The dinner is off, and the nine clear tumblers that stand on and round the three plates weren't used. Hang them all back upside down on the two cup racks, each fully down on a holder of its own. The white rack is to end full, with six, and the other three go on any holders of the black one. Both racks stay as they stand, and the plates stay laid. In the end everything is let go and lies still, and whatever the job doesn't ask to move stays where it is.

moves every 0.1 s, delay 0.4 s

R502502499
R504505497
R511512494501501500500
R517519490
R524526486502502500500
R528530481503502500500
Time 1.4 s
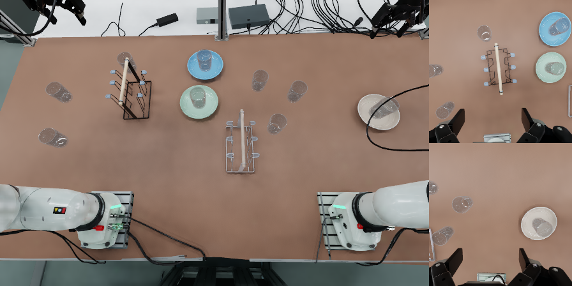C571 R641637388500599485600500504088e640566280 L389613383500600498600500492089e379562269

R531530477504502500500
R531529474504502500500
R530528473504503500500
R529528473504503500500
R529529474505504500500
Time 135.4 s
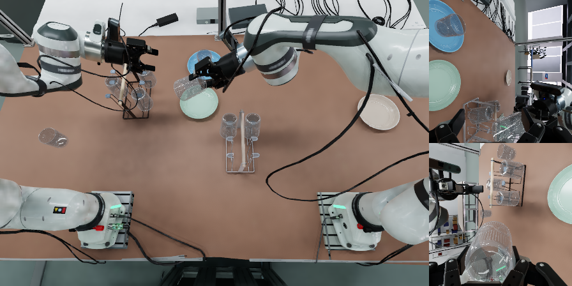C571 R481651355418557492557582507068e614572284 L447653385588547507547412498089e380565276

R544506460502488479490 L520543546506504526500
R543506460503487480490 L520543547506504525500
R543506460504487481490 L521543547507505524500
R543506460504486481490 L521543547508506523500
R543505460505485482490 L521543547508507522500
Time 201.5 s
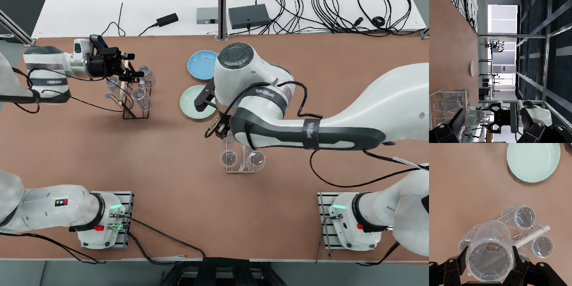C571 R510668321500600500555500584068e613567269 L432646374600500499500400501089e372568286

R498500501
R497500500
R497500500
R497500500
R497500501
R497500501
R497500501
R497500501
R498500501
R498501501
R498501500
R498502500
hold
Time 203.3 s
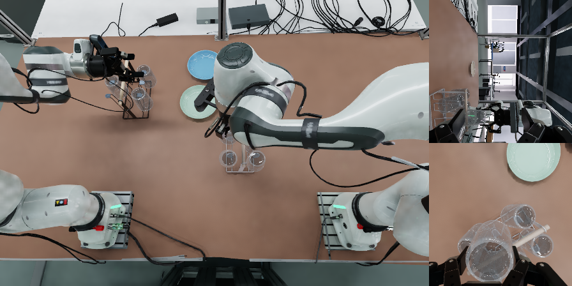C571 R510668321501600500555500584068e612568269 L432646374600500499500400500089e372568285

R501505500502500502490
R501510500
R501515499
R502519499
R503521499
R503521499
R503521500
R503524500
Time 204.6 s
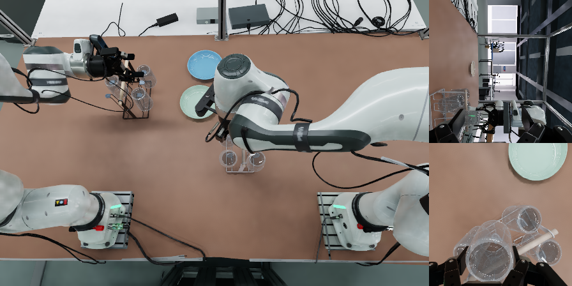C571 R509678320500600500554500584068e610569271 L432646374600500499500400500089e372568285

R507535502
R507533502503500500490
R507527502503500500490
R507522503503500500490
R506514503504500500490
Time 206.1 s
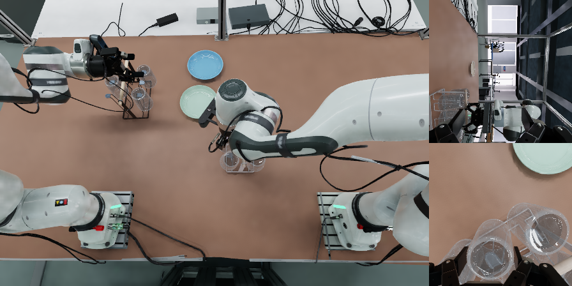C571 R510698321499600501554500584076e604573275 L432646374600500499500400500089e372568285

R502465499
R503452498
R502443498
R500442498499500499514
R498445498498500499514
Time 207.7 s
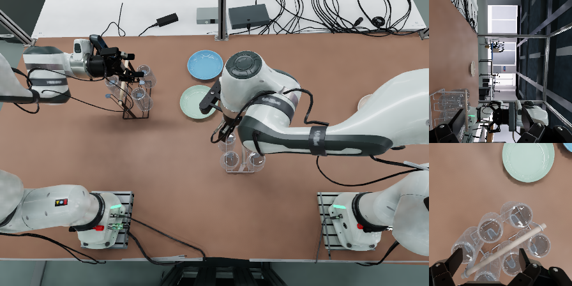C571 R513670321499600505555497583088e615566267 L432646374600500499500400500089e372568285

R496504500
R498503500
hold
hold
R502498499
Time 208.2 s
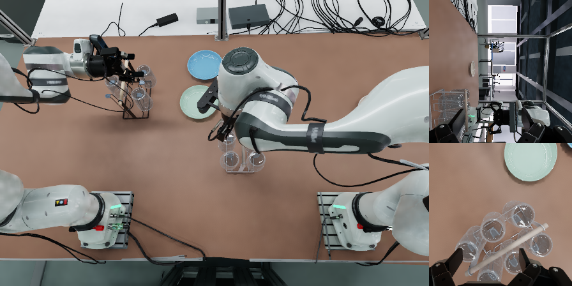C571 R511670321500600502555498583088e614567268 L432646374600500499500400500089e372568285

R502498499
R502498499
R502498499
R502498499
R502498499
R502498499
R502498499
R502499499
R502500499
R502501499
R502501499
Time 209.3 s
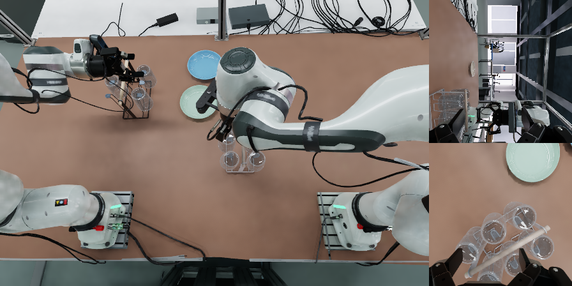C571 R510670321499600502554499584088e613567269 L432646374600500499500400500089e372568285

R502501499
R502501499
R501501499
hold
hold
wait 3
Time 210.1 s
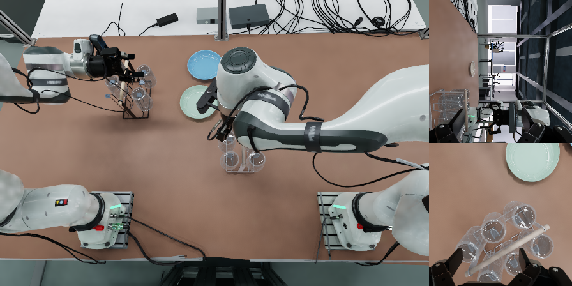C571 R511670321500600502554499584088e614567268 L432646374600500499500400500089e372568285

hold
hold
hold
hold
hold
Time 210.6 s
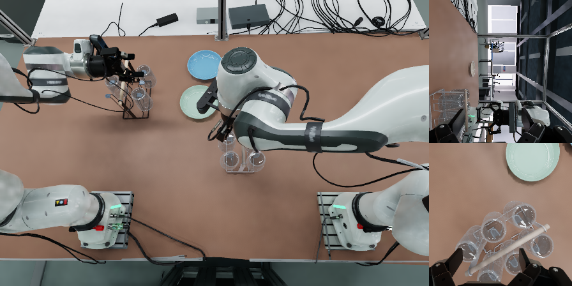C571 R511670321500600502554499584088e614567268 L432646374600500500500400500089e372568285

done
